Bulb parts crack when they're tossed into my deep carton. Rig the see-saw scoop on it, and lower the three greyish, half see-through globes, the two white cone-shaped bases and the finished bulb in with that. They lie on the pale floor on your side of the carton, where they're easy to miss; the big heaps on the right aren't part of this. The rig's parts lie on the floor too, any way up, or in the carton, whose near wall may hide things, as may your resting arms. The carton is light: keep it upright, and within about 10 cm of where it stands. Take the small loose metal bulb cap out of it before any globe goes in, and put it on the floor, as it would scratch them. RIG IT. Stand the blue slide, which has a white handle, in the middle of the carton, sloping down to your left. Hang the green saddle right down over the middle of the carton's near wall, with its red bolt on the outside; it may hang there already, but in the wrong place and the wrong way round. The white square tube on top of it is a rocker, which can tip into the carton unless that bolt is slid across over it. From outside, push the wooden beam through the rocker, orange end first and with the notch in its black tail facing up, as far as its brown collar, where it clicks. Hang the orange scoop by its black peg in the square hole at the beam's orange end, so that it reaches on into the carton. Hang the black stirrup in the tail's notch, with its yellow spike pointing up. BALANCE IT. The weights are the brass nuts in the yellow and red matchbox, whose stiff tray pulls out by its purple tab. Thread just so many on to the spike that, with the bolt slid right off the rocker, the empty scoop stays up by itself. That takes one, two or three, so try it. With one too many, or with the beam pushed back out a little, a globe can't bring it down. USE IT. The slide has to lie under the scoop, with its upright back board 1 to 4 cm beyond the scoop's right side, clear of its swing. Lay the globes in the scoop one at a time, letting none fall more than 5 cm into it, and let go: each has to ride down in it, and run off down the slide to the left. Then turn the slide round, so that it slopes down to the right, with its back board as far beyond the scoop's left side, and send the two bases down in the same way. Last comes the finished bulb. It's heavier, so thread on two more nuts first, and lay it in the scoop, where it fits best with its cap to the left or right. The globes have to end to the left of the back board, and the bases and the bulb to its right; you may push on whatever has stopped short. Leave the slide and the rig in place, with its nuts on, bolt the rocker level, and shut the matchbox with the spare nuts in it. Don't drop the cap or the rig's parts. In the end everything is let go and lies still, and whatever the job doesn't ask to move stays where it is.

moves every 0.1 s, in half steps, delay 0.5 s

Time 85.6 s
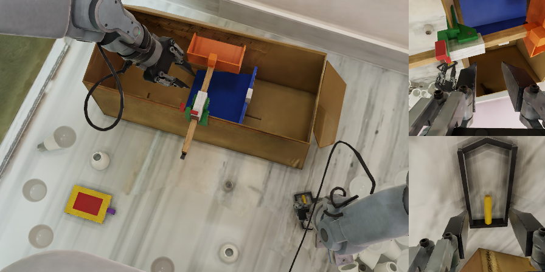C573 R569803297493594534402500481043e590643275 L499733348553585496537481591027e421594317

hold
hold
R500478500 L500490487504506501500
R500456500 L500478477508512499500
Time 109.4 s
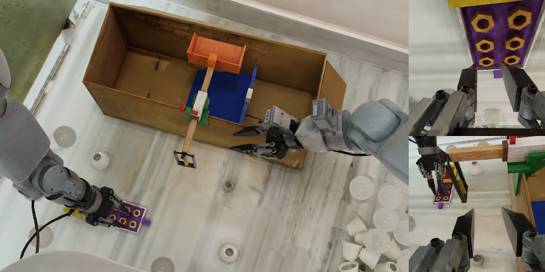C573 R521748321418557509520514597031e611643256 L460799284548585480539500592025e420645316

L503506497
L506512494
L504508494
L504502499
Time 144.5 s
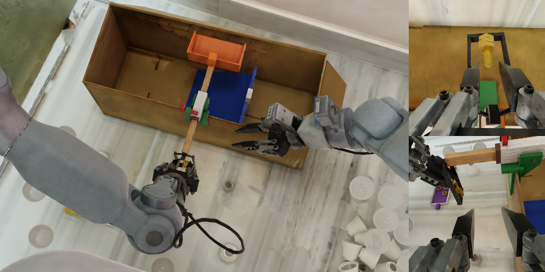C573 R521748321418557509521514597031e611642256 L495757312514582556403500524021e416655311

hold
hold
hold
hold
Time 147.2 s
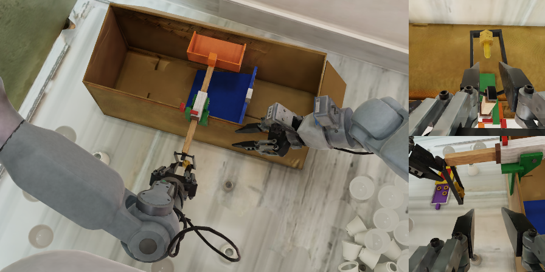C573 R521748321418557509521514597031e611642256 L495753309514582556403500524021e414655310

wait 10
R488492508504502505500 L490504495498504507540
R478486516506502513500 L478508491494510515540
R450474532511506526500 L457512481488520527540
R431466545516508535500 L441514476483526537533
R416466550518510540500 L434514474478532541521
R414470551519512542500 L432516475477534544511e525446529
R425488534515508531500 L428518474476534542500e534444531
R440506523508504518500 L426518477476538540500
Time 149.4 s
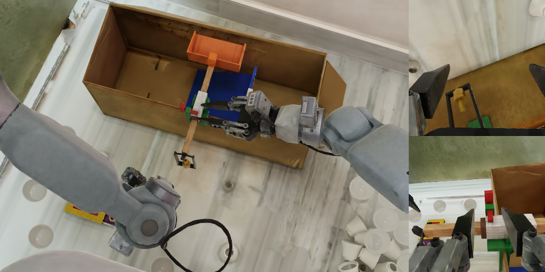C573 R499738334405520524525505597031e601658258 L474760298489593534423470557083e416644315

R501498504 L376540460472538531500
L376546460473536526500
L378550458472534522500
L379554455469532521500e551512508
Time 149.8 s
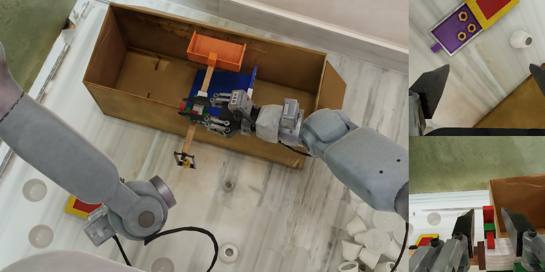C573 R492739337405518525526504596031e595664259 L455766290473594520452468582083e420639318

Re497518486 L398552467472528518500e578514511
Re499520484 L418548490478526516500
R503496503 L445536500485518512500
L466526501490510508500e562512502
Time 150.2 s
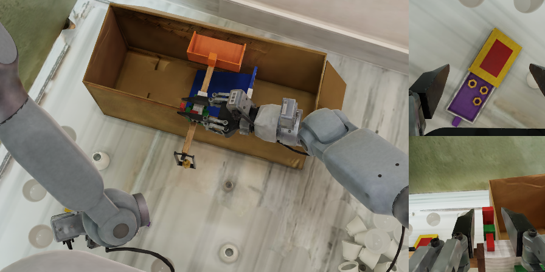C573 R492739337405517526527504596031e595666257 L432775281460591510483481597083e426638319

L488514502495504504500e556502504
L495504510
L496500508
L499500504
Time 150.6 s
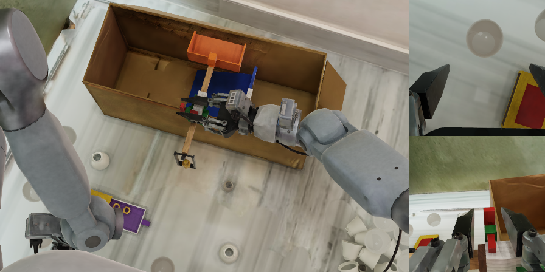C573 R492739337405517526527505596031e595668256 L415784275451587502500498600083e435642320

L499500504
L501500504
hold
hold
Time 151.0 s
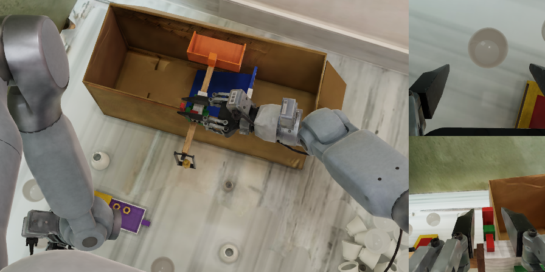C573 R492739337405517526527504596031e595668256 L413786275450587501502500600083e441643320

hold
R500500500500500500475
R500500500500500500475
R500500500500500500484
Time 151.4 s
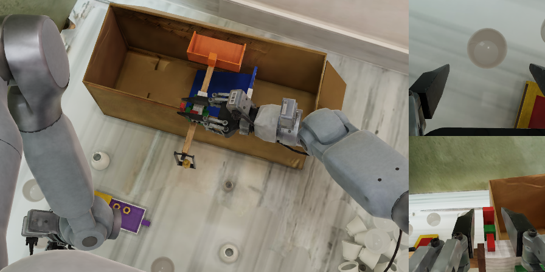C573 R492739337405517526527504596031e595668256 L413786275450587501502500600083e441643320

hold
hold
hold
hold
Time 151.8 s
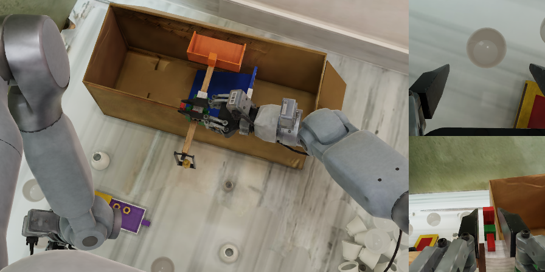C573 R492739337405517526527504596011e595668256 L413786275450587501502500600083e441643320

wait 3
R496502501
R494504502
R489504504
R484502503
R482502504
R480502505e486518496
R488502502e490516495
R496502501
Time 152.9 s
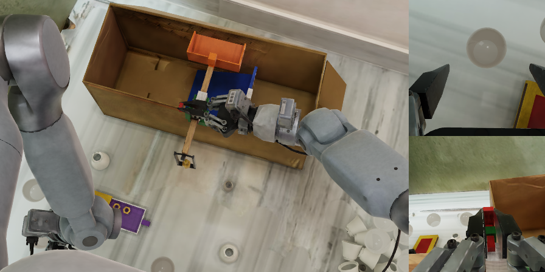C573 R491739337405517526527504596011e595669256 L413786275450587501502500600083e441643320

hold
hold
R500502500500500500517
R500502500500500500517
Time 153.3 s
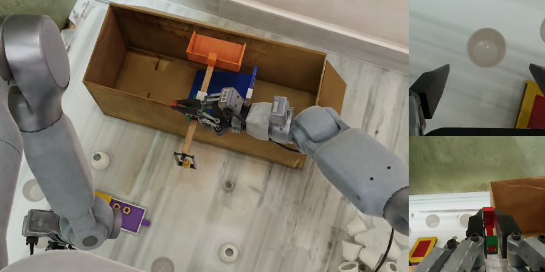C573 R488739338405517526527504596011e593670256 L413786275450587501502500600083e441643320

R500502500500500500513
hold
hold
hold
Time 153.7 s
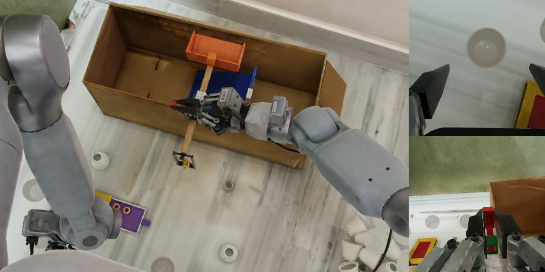C573 R488739338405517526527504596013e593671256 L413786275450587501502500600083e441643320

hold
R521496495
R543492489
R552492491
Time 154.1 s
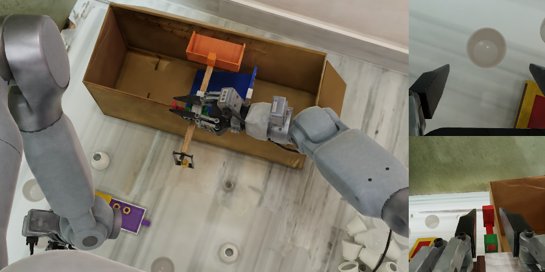C573 R488739338405517526527504596027e594670255 L413786275450587501502500600083e441643320

R544488493
R522488497
R508492504
R499492504
R499494504
R499494504
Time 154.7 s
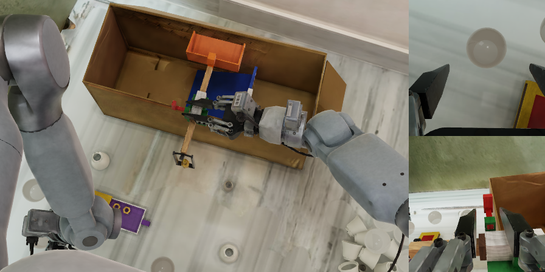C573 R496739335405517525527505596027e597669253 L413786275450587501502500600083e441643320

R501494504
R501496504
R501498504
hold
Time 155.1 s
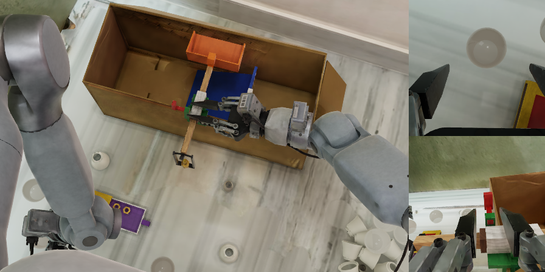C573 R497738335405517525527505596027e598669252 L413786275450587501502500600083e441643320

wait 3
L492512501
L483526500
L476534498e518528492
L472536497e520530491
L473538501
L473538501
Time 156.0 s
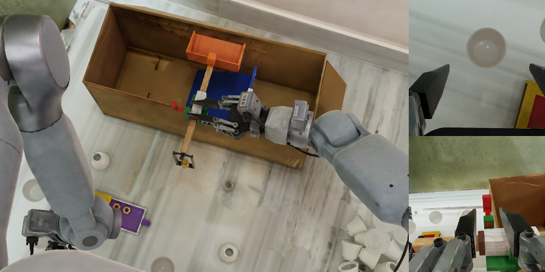C573 R497738335405517526527504596027e599668252 L413786275450587501502500600083e442644320

L478536499
L478534499
L487520498
L493506498
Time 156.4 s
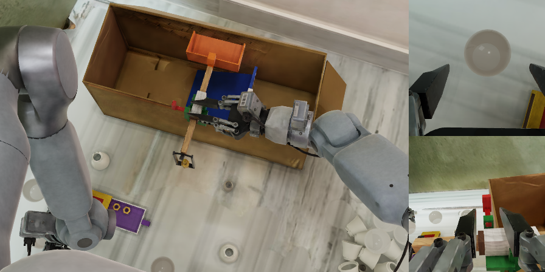C573 R497738335405517526527504596027e599668252 L409794275450587501502500600083e444649318

hold
hold
hold
hold
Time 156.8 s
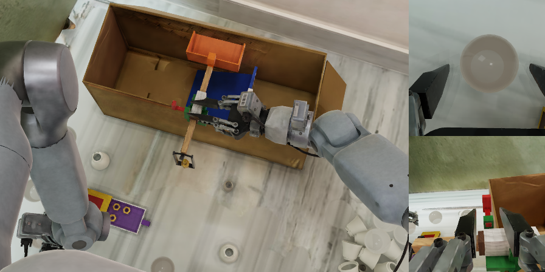C573 R497738335405517526527504596027e599668252 L405800275450587501502500600083e443653316

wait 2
L498500501499502498470
L500500500499502498470
L497498499500500500478
L500500500500500500494
L501500502500500500495
L501500502502500499495
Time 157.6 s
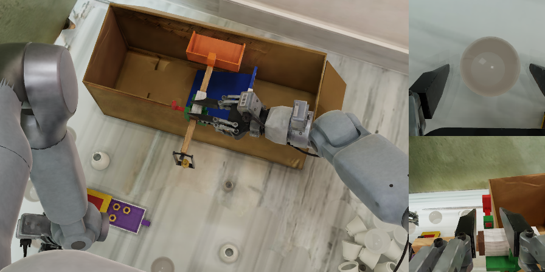C573 R497738335405517526527504596027e599668252 L405800276451587501503500600076e443654316

L503500501502500499505
hold
hold
hold
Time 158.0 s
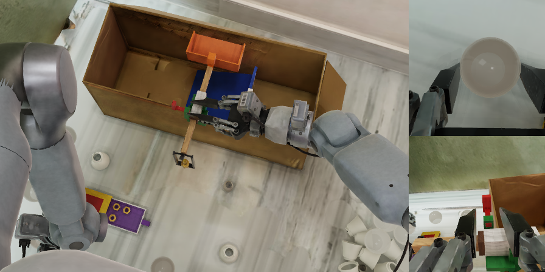C573 R497738335405517526527504596027e599668252 L405800275450587501503500600059e443654316

hold
R495492485498494494540 L500474500
R490484472496490489540 L500450500501498497500
R476472443490478478540 L514414516503492490500
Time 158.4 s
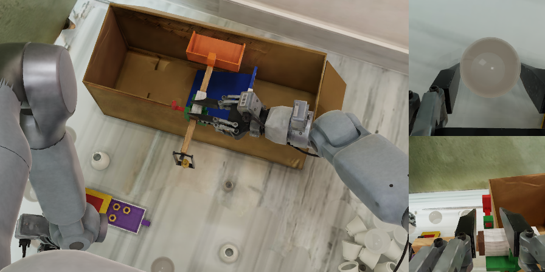C573 R497738335405517526527504596027e599668252 L405800275450587502503500600059e442653317

R465468417483466470526 L529388528507488483500
R456464409481458469514 L551388550509486478500
R457474405481456469506 L562398557507484478500
R460488402481454470500 L573410572508486480500
R464500400479452471500 L577418577508486480500
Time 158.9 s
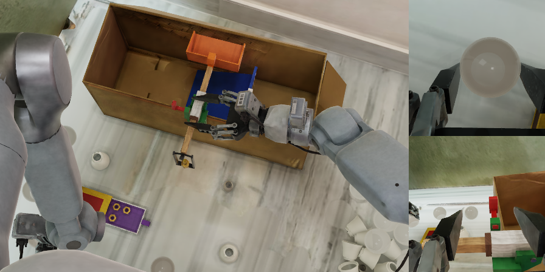C573 R496736330405527518520507598069e602662254 L406790276453588501500499600059e439643319

R469520397484452472500e438460572 L580424580510486480500
R472532395487450475500e428470567 L584428585509484478500
R488556392497452478500 L589434586509486478500
R495572398507458483500 L589436592512486479500
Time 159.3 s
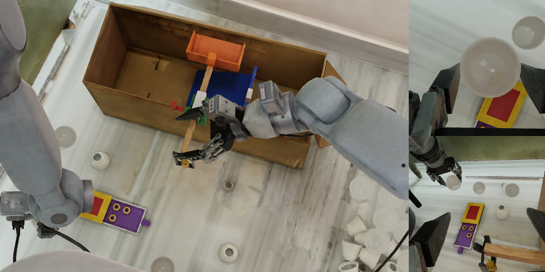C573 R488731311414548484493520598083e601650263 L418770287467594502489494599059e431618322

R506586401515466488500 L588440590510486480500
R510594406523472494500 L589442592510486480500
R521602413530478496500 L590446596512484479500
R521604419533484497500 L592448595509484478500
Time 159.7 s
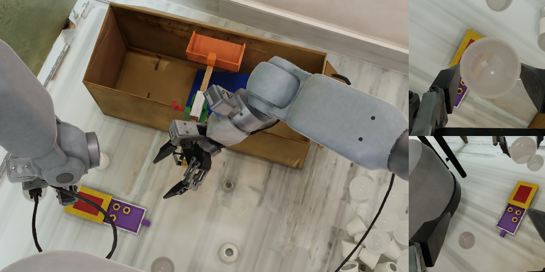C573 R481737290435560453465531588083e590645274 L435756303481598505477491597059e426597319

R521606425530486496500 L593452597509486478500
R520608430530486494500 L591454600512486479500
R511596446523486492500 L593458597510486480500
R503582453512486492500 L595458598510486480500
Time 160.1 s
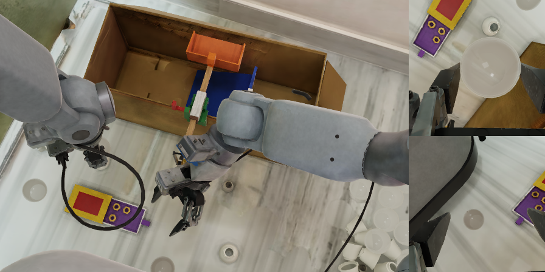C573 R483757275449573455449517585083e586648276 L453745320494599509465489593059e422587314

R495556474506490494500e479544488 L596464600510486480500
R500538483502494495500e490540482 L596470596509486478500
R495516491 L595476596510484480500
R498504494 L595480596510484480500e541524520
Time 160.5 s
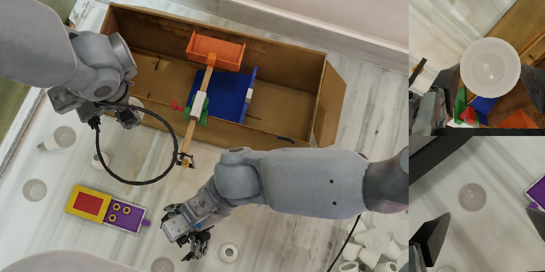C573 R487778264456584468442500581083e586654273 L472736338508599515454491588059e421584313

L597492598510486480500
R501500496e511518482 L596502596510486480500
R501500496e514522478 L586538583508486480500
R497500492 L575568569508486480500
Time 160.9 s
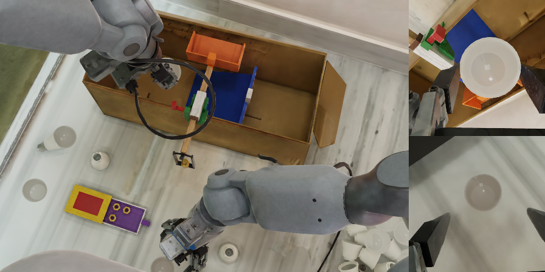C573 R486786261460586469438499578083e583660271 L491729357521595522443493582059e426587315

L536580532504488486500
L509570501502494493500
Re509518482 L497552492
Re512520479 L497540491
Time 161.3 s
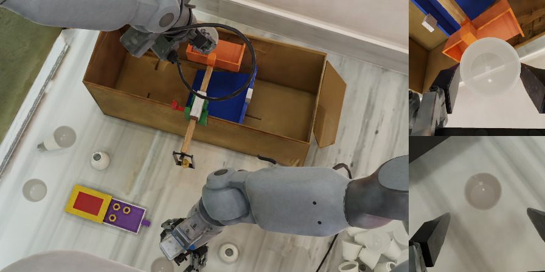C573 R486786261460586469438499578083e583661270 L512730376532589532434497575059e433596319

L499522498
L498508501
hold
hold
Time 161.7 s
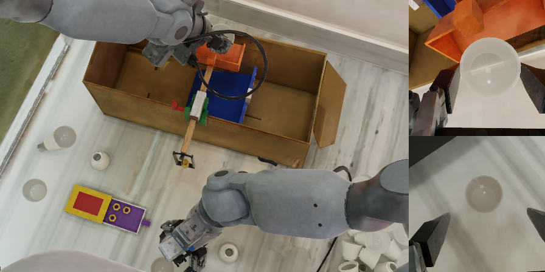C573 R487786260461586469437499578083e584663269 L516744379536586535430501571059e438608323

hold
hold
L499500503500500500517
L499500503500500500517
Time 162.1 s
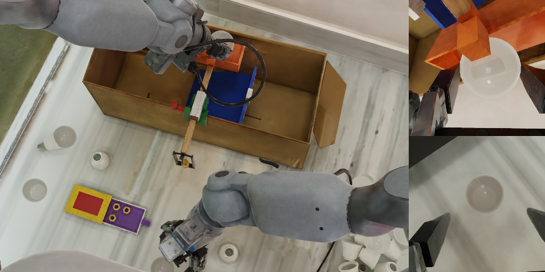C573 R486786260460586469438499578083e585664267 L516746378536586535430501572059e439610323

L500500500500500500513
hold
hold
hold
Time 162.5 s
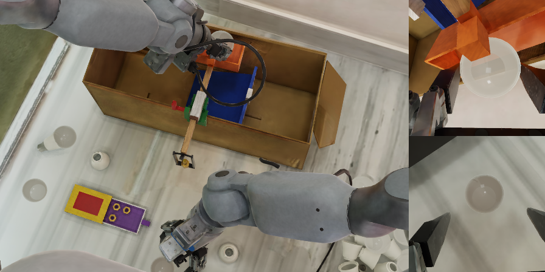C573 R486786260460586469438499578083e585665267 L516746378536586535430500571062e439610323

hold
L490478491
L481456481
L477450483
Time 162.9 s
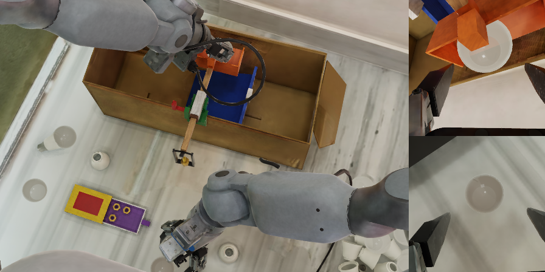C573 R486786260460586469438499578083e585665267 L516746379536586535430500571075e439610323

L481456481
L490476489
L495492498
hold
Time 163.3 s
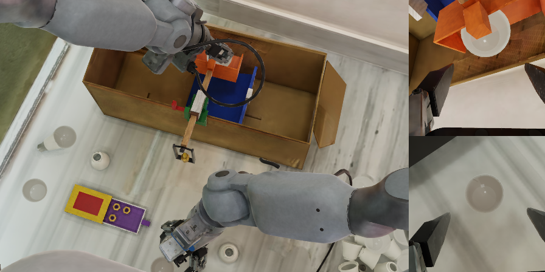C573 R486786260460586469438499578083e585665267 L514742377536586535430500572075e437607322

L496500501
L496500501
hold
hold
